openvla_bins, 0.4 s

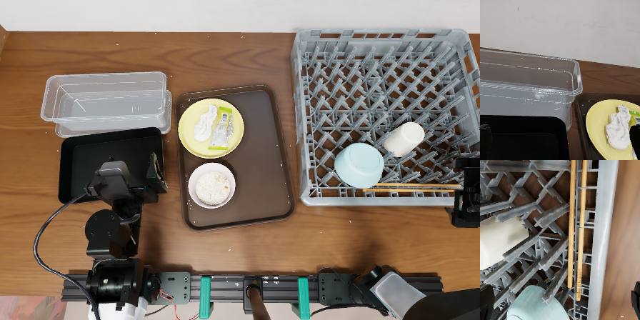R 458 60 644, 3 -7 100, -1 100 7, 91. L -228 2 636, -5 -89 46, 99 -10 -9, 90. Camera 786, 0 -32 -95

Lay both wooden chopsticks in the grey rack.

128 128 128 129 127 128 254 128 128 128 128 128 128 255
